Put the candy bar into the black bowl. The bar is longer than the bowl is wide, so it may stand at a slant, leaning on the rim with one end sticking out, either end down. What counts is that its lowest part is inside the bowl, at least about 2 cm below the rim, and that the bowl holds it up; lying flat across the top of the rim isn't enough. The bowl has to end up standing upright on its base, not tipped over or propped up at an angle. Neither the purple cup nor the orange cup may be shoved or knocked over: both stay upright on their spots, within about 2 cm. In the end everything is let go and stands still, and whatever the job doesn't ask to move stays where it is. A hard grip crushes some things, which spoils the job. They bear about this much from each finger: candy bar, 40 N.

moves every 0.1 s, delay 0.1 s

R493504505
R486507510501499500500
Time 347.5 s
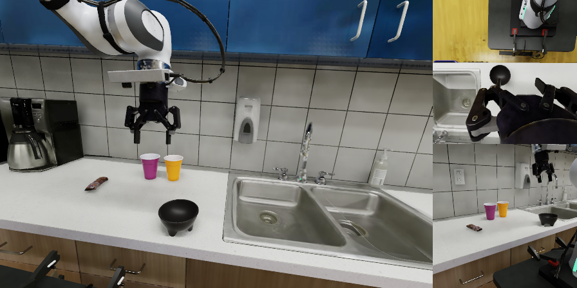C513 R455533362504597477401507511087e412441268

R475513518502499500500
R467517524503499501500
R462520528503499501500
R472515521
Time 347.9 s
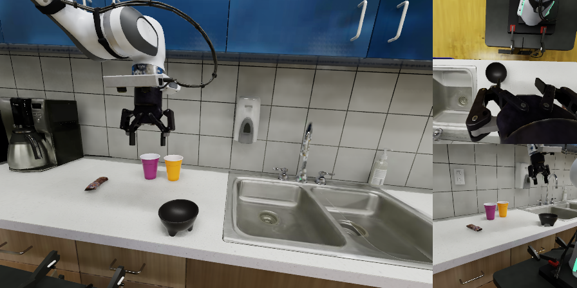C513 R449536366505597478401507509087e412441270

R472515521503500501481
R470516522504501501481
R465518526504501502483
R472514519503501501493
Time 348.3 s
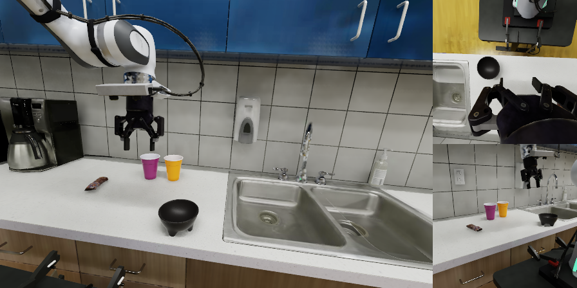C513 R441541373505598481400506507072e412441274

R471515520503500501500
R470516523503500501500
R465518526503500502500
R472514520
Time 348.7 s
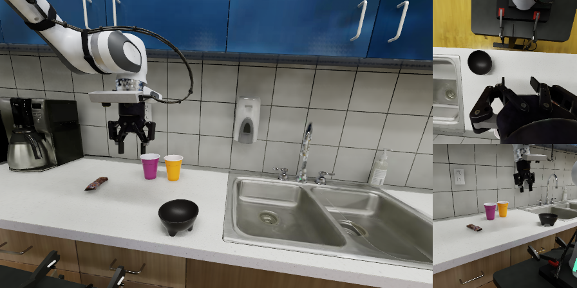C513 R432545379504599483400505506068e412440278

R470515522502500501500
R469515525503500501500
R464516529504500501500
R471512523503501501500
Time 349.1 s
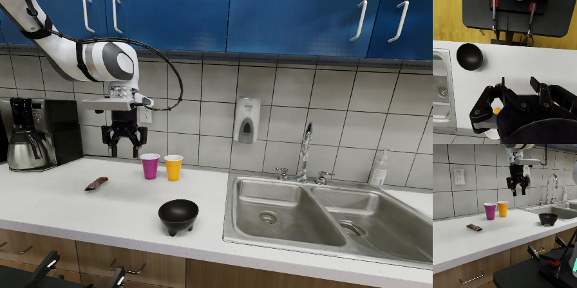C513 R424550384504599486400505504068e412440283

R470512525502501502500
R469513527502501502500
R465515531503500502500
R473512525
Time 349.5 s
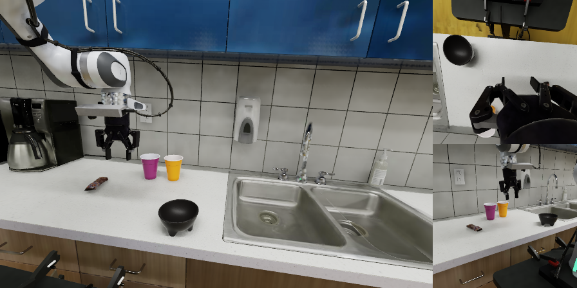C513 R415555390504599488400504503068e411440288

R471513526
R469513528502500502500
R464515532503500502500
R470512526502501502500
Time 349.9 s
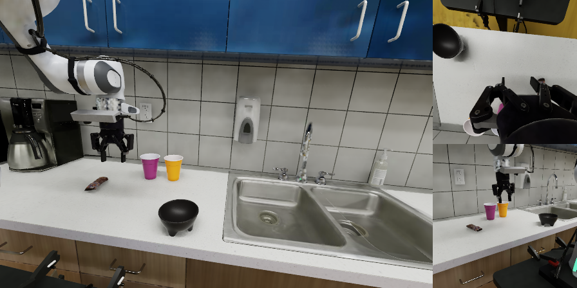C513 R407559396504599491400504502068e411441295

R469513526502501502500
R467514528502500502500
R463516531503500502500
R471512525
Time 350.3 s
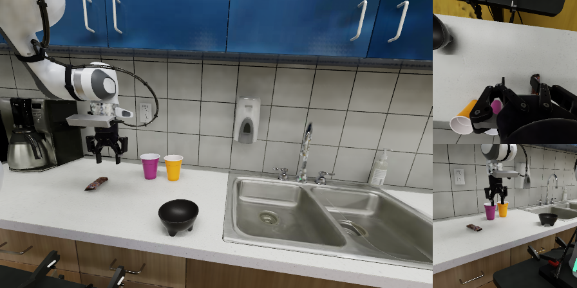C513 R398563402503600493400503500068e410443301

R470514526502500501500
R469514528502500501500
R465516532503500501500
R472513526
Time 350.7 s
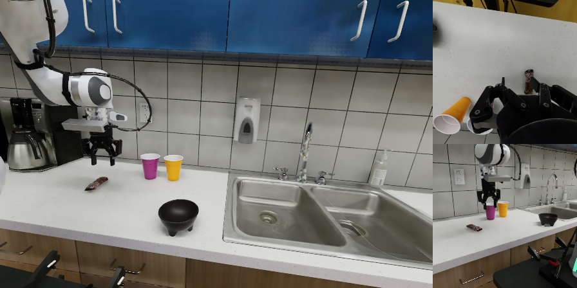C513 R389568408502600495400502499068e408445308

R471515527502500500500
R473516528503500500500
R473516529503499500500
R474515527
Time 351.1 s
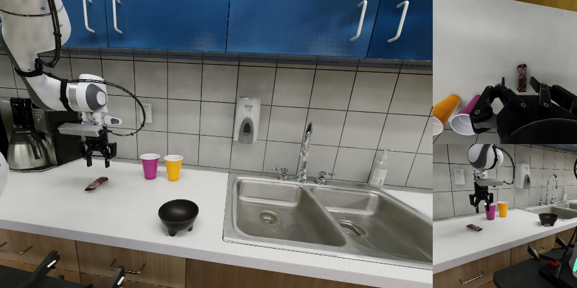C513 R381572414500600498400500498068e406448315

R483510520
R487510518
R490509516
R490509515502500499500
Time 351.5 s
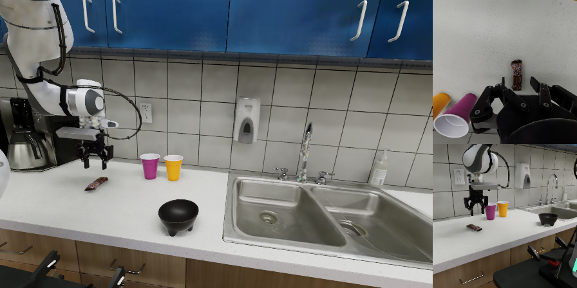C513 R375576418499600498400499497068e405451321

R490509514
R491508512
R492507512
R493507512
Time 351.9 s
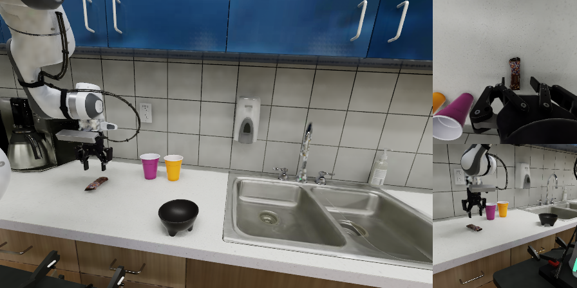C513 R373579420499600499400499497068e404452324

R493507512
R494506511
R495503509
R496501508
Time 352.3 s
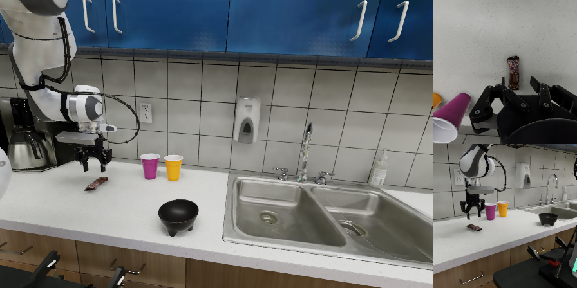C513 R371581422499600499400499497068e404454326

R498500507
R498499507
R499499506
R498500505
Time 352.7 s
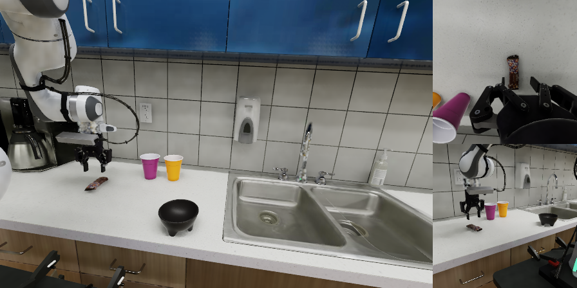C513 R371581422500600499400500497068e403454326

R499500503
R499501502
hold
hold
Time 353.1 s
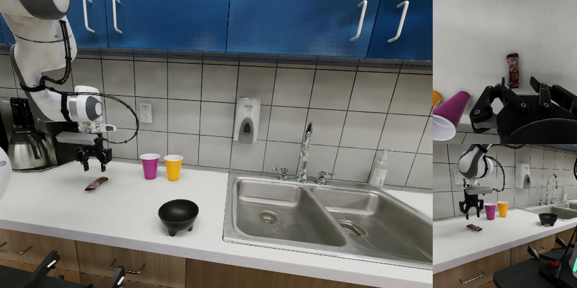C513 R371581424500600500400500497068e403455327

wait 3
R501509499501498500500
R502519499501496500500
R502526498500495500500
R502529497500495500500
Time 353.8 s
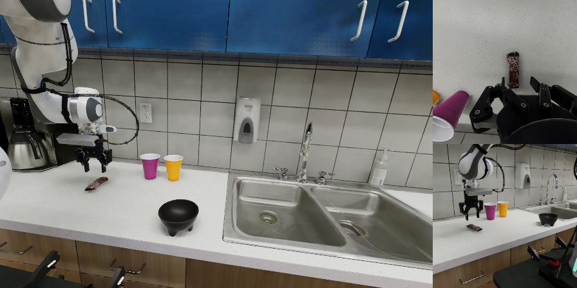C513 R371583424501600501400501496068e403456328

R503526496500496500500
R503521497500496501500
R503515497500496501500
R504509497500497500500
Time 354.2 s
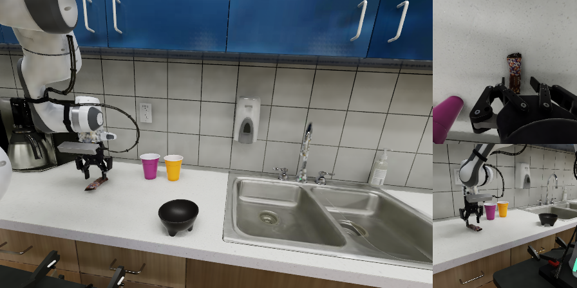C513 R370591424501600500400501495068e403459332

R505508497500497500500
R505508498
R505509498
R505510498
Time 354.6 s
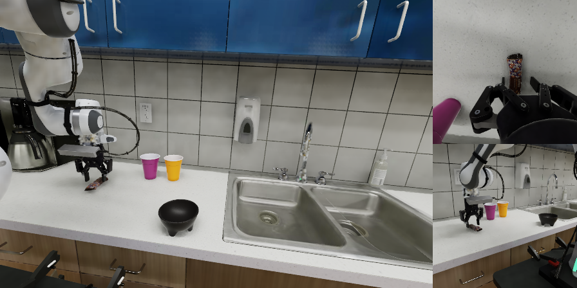C513 R370594424501600500400501494068e402460334

R505508498
R505506498
R505503499
R505501499
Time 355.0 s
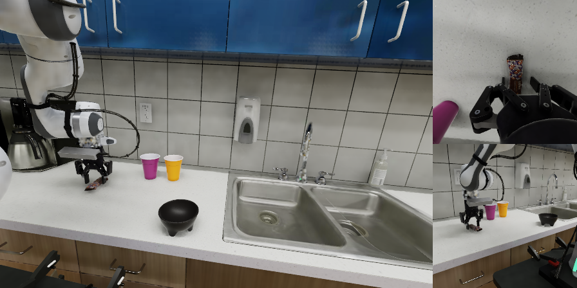C513 R370596424500600500400500494068e402461335

R506500499
R506500499
R505500498
R504500498
R502500497
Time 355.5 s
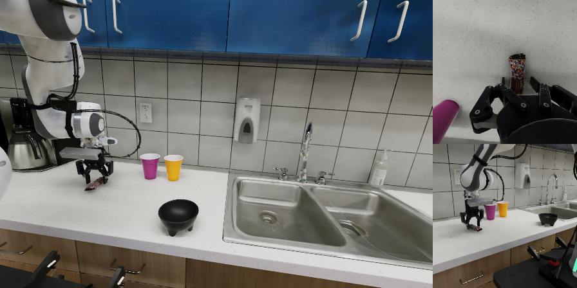C513 R371596424501600500400501492068e402461335

R500499497
R499499497
R499498498
R499498498
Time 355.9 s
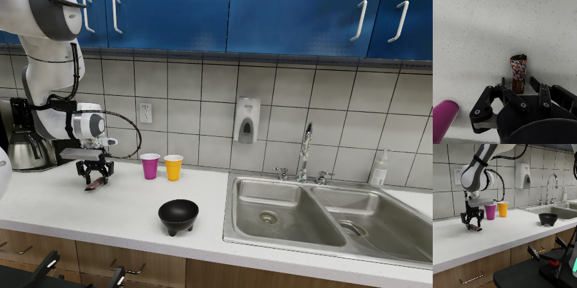C513 R371597424501600500400501492068e402461335

R500497499
R500497499
R500498499
R500498499
hold
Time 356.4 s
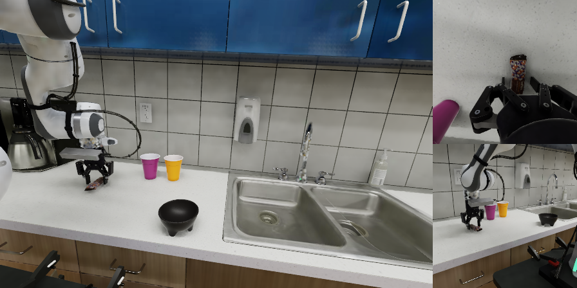C513 R371596424501600500400501491068e402460334

hold
hold
hold
R500501499500500501460
R500501499500500500460
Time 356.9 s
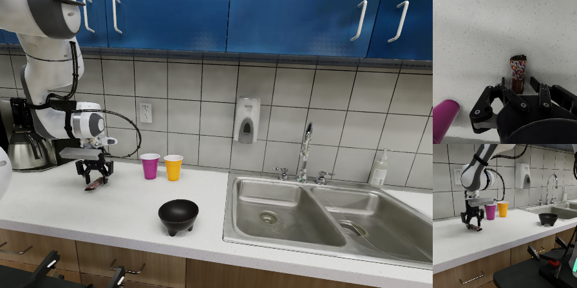C513 R371596423501600500400501492067e402460334

R500500500500500500460
R500500501500500500460
R500500501500500500460
R500500501500500500462
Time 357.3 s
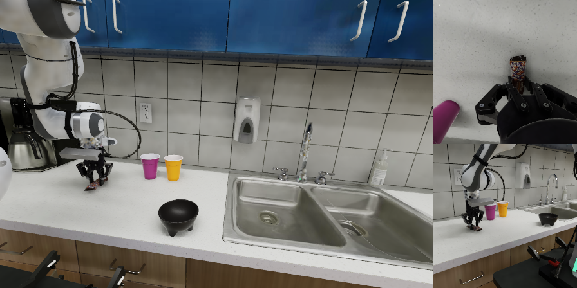C513 R371596423501600500400501492034e402460334

R499500501500500500471
R499500501500500500476
R499500501500500500476
R500500501500500500476
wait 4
R500492501
R500485501
R507466497
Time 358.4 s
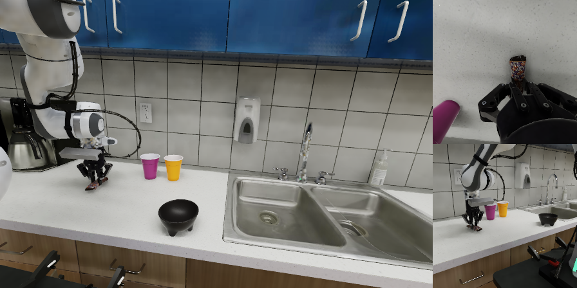C513 R371596423501600500400501492024e403459333

R515450492
R527451484501499500490
R537458478503498501490
R544469471504497501490
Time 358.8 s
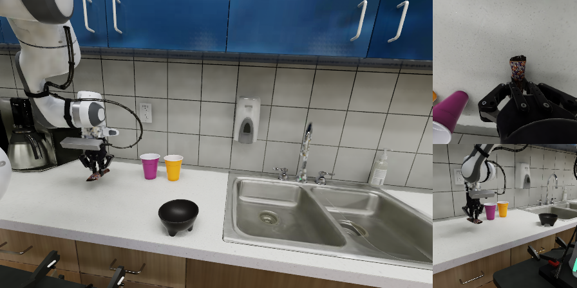C513 R374584424500600503400500492024e404455327

R534483473503497500490
R534489474504497500490
R534493474505497501490
R540493474506496502490
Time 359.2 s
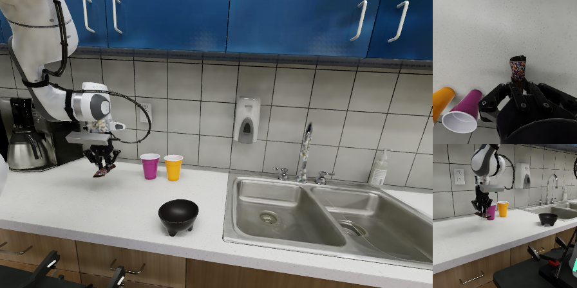C513 R385578418499600506401500489024e407449317

R533494478505497501490
R535493478506497501490
R535492477506497501490
R540492475507496501490
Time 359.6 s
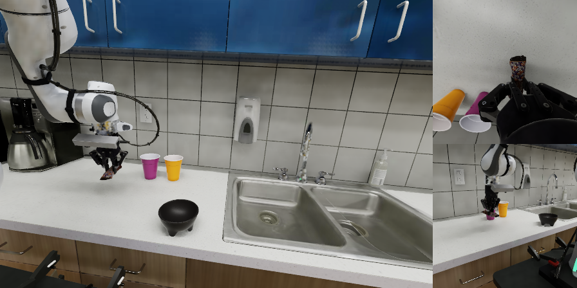C513 R395577413497599511401498487024e410445310

R532493479505497500490
R534493478506497500490
R534492478506497500490
R539492476507496501490
